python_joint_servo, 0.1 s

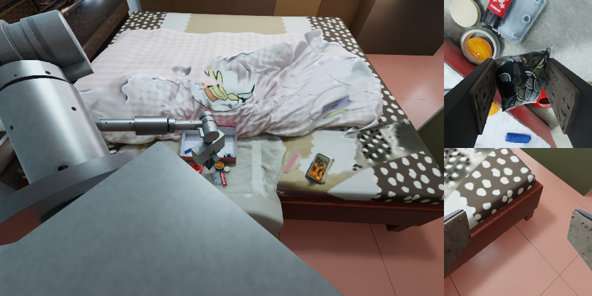R joints 113 -101 -66 -78 10 51 -5, 729 -409 272, 74 -1 -68, -1 -100 0, 78. L joints 81 87 -66 -82 -26 75 60, 431 447 86, 1 1 -100, -100 5 -1, 37. Torso joints 199. Base. Head 42 53. Camera 68 41 914, 45 41 -80, 67 -74 0
right.servo_j([1.972, -1.766, -1.157, -1.369, 0.171, 0.895, -0.093])
right.gripper.move(0.078)
left.servo_j([1.419, 1.516, -1.157, -1.436, -0.446, 1.308, 1.046])
left.gripper.move(0.037)
torso.move(0.199)
base.move(0.000, 0.000, 0.000)
head.move(0.729, 0.924)

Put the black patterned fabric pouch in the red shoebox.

left.servo_j([1.316, 1.484, -1.154, -1.356, -0.477, 1.318, 1.141])
left.gripper.move(0.031)
base.move(0.000, 0.000, -0.001)
